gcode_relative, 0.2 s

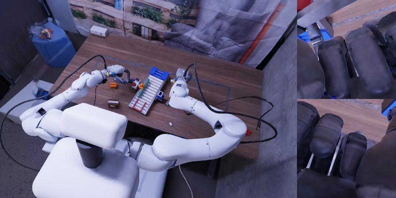R 592 -147 217, 24 17 -96, -91 38 -16, 45, tips -54 -136 241, -50 -191 241, -19 -136 143, 4 -133 146, 21 -137 140. L 515 153 154, 6 -29 -95, 99 11 3, 14, tips -77 154 214, -77 178 215, -35 142 113, -14 142 110, 7 145 107. Camera -170 -242 1221, 48 18 -86, 34 -94 0

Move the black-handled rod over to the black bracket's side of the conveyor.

T1 G91 G1 X0.0 Y0.0 Z0.0 A0.0 B0.0 C0.0 S47.0
T2 G91 G1 X-7.9 Y-28.0 Z-1.5 A0.1 B0.4 C-1.3 S0.0
